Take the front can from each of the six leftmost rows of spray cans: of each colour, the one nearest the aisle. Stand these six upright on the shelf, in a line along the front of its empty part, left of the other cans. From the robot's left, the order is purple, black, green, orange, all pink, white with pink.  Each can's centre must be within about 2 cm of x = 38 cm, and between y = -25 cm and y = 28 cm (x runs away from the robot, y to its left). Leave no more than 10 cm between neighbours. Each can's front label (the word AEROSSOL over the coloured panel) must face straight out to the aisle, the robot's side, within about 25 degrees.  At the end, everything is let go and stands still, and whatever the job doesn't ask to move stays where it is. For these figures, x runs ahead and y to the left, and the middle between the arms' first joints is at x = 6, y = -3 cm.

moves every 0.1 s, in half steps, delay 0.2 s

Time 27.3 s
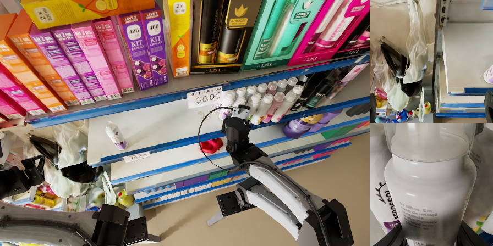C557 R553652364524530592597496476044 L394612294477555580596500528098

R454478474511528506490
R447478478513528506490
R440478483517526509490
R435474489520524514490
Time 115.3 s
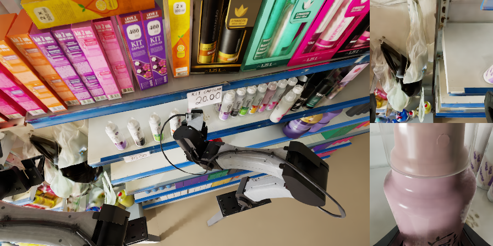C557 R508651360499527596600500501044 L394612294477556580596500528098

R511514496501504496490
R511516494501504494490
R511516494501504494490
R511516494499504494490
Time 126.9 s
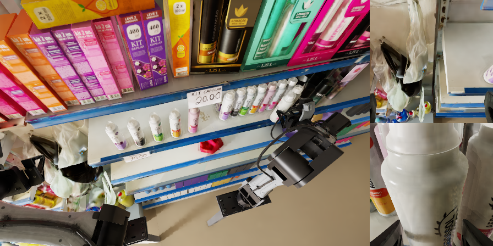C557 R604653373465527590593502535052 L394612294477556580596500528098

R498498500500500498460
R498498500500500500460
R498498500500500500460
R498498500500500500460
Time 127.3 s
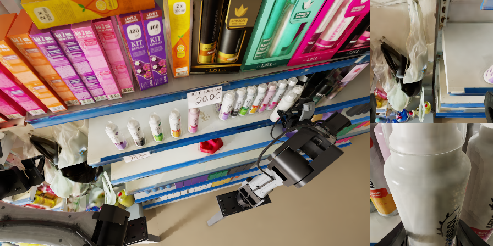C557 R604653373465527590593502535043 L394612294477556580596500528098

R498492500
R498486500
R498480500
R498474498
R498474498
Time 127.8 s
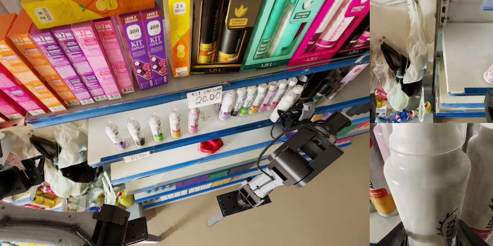C557 R604653374465527590594503535043 L394612294477556580596500528098

R498474500505498497490
R496478499507498497490
R494480497507498497490
R494480497504496499490
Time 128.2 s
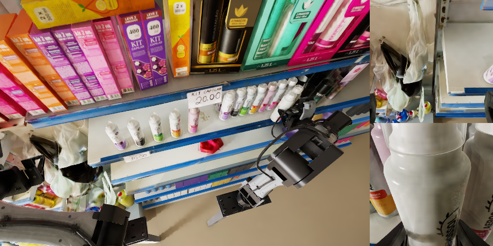C557 R605652374466528590594504534043 L394612294477556580596500528098

R494482497
R496484499504496499490
R496486499507496497490
R496488499507498497490
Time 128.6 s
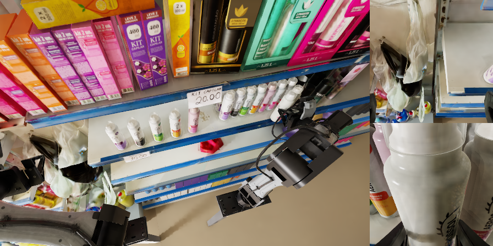C557 R605651374466529590594504534043 L394612294477556580596500528098

R498492500
hold
R498506498
R498508498
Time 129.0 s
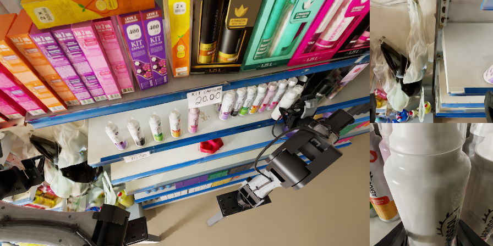C557 R604649374466526590593500535043 L394612294477556580596500528098

R498508498
R500508498
R498508498
R498508498
R498510498
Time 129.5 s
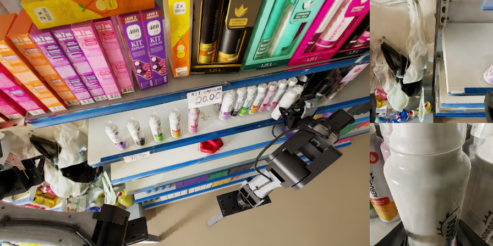C557 R604648374465526590593500536043 L394612294477556580596500528098

R500506498
R500504498
hold
hold
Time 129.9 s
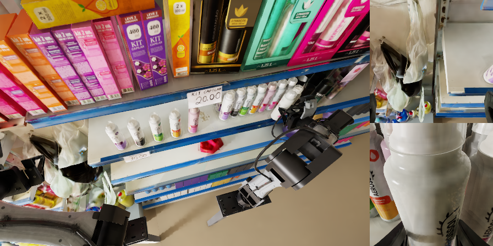C557 R604649373465526590593501536043 L394612294477556580596500528098

R488502498
R475502494498504500490
R455498488498508500490
R441494488498510500490
R431498486497514504490
R427504485495518505490
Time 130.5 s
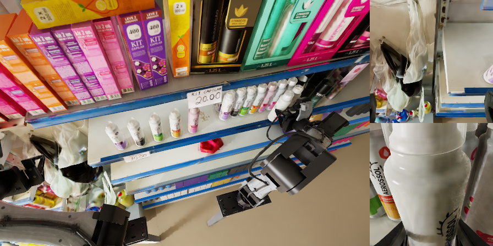C557 R599649372467525591594500535043 L394612294477556580596500528098

R430508484492522509490
R433506486491524506490
R439506487493526507490
R441508488493528505490
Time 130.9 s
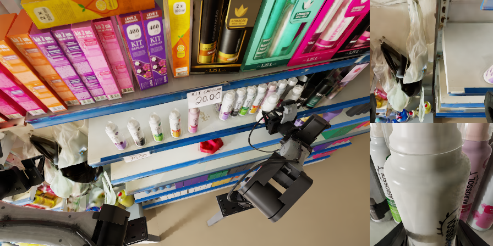C557 R581648368470525592595499531043 L394612294477556580596500528098

R471508493493528503490
R475508494493530503490
R467512492493532503490
R457512488493530503490
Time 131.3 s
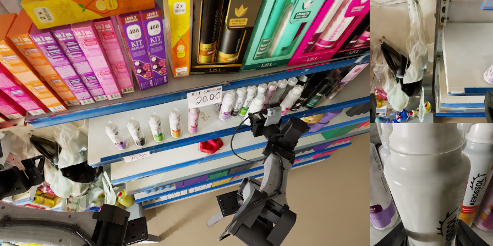C557 R569648365475525594597500526043 L394612294477556580596500528098

R461506489496534501490
R465506490496538499490
R491508494496536499490
R504504499498540500490
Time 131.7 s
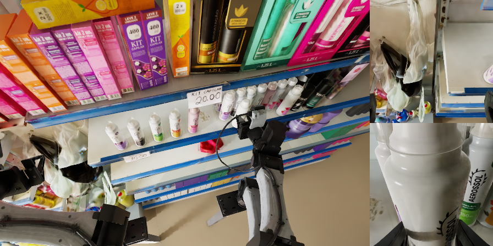C557 R555649362476526594597501525043 L394612294477556580596500528098

R500506498496540497490
R484504497496536497490
R488500500498538498490
R487496506500544498490
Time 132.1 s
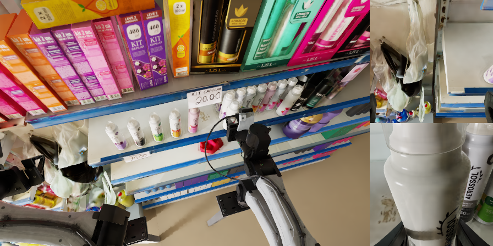C557 R546649360480526594598501521043 L394612294477556580596500528098

R480490511503544496490
R478480519506546499490
R486474522508544499490
R492474523510540500490
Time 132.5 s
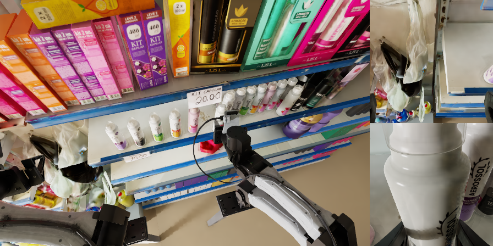C557 R534653359488530594599500513043 L394612294477556580596500528098

R503474517510534500490
R502476514508530501490
R498482514506524499490
R498482512506520499490
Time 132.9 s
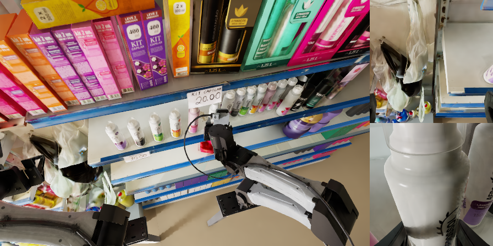C557 R530653361497530595600499503043 L394612294477556580596500528098

R498484510506518499490
R496484510504516499490
R494484509504514499490
R499490508504512499490
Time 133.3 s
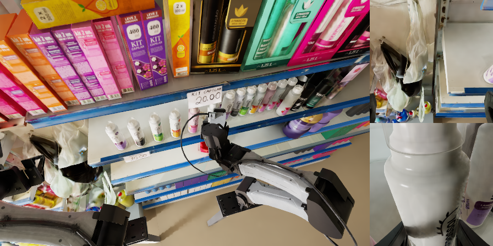C557 R528653362503529596600499497043 L394612294477556580596500528098

R503496507504510499490
R505502505504510499490
R506500503503508496490
R508500501503508496490
